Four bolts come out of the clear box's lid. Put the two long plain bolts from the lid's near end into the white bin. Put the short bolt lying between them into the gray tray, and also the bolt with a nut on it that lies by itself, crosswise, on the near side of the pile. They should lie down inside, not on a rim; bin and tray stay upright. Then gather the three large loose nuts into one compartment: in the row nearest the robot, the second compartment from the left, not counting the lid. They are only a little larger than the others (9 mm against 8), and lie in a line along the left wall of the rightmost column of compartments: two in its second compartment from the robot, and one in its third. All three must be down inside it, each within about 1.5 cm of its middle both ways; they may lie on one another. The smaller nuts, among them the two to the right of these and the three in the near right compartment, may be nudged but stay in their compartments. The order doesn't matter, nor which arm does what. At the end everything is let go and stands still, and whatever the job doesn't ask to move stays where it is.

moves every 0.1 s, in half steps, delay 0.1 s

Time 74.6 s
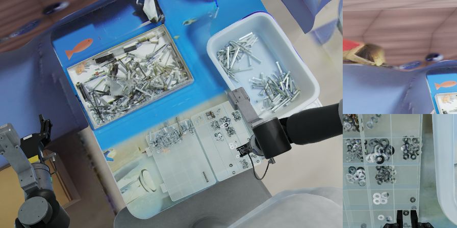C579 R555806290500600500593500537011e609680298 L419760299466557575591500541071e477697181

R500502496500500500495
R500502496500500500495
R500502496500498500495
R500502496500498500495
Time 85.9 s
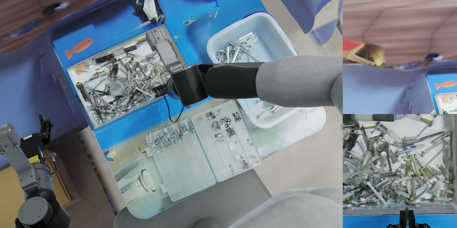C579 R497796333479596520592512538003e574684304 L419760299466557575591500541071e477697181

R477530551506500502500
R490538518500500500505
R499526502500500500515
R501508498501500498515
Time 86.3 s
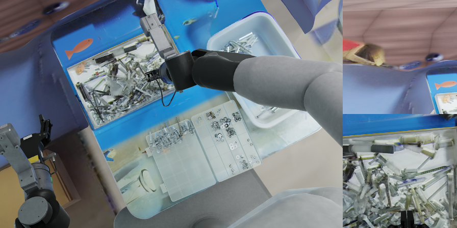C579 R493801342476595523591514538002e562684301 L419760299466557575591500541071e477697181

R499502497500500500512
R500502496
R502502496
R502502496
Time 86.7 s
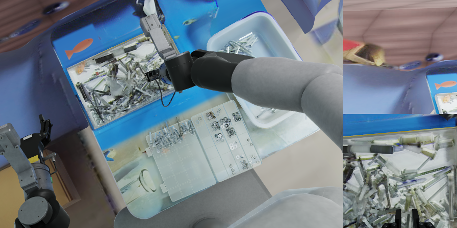C579 R493802342477594523591513538015e561684301 L419760299466557575591500541071e477697181

R503504499
hold
hold
R497500497
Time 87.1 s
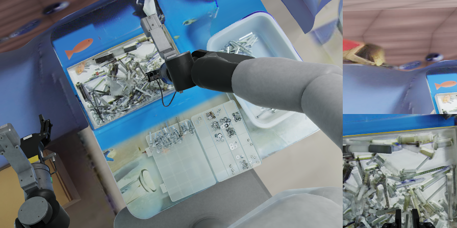C579 R493802342477595523592513538015e561684301 L419760299466557575591500541071e477697181

hold
hold
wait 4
R500478500
R500458500
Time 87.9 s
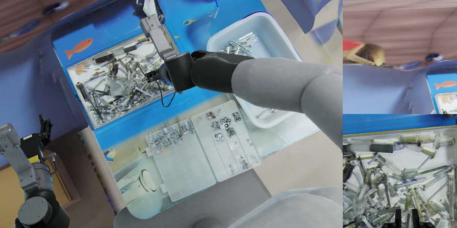C579 R493802342477595523591513538015e561684300 L419760299466557575591500541071e477697181

R513432501500500500540
R522414498500500500540
R542404487500500500540
R558404476502500501525
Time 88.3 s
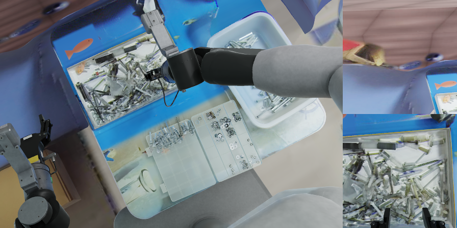C579 R496788339477595522591513538051e575681307 L419760299466557575591500541071e477697181

R543444485501500503513
R517484496499500502505
R504498502
hold
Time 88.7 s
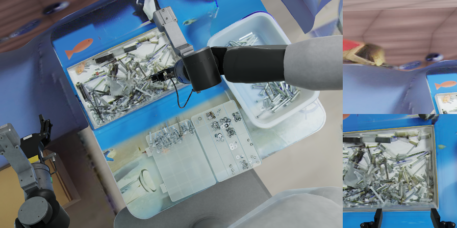C579 R502778337477595523591513539070e587677310 L419760299466557575591500541071e477697181

hold
R503500503
R503500503
hold
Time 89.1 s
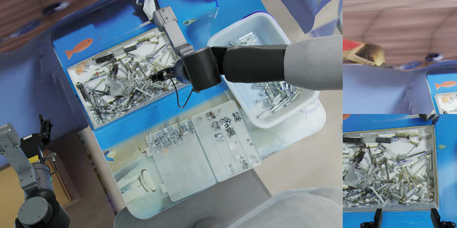C579 R502778337476594523591514539070e587677310 L419760299466557575591500541071e477697181

hold
hold
hold
hold
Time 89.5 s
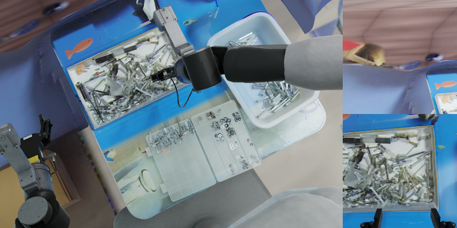C579 R502778337476594523591513538070e587677310 L419760299466557575591500541071e477697181

hold
hold
hold
hold
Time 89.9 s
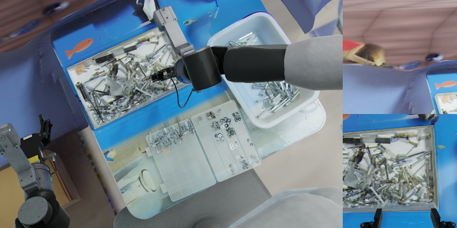C579 R502778337476594523591513538070e587677310 L419760299466557575591500541071e477697181

done
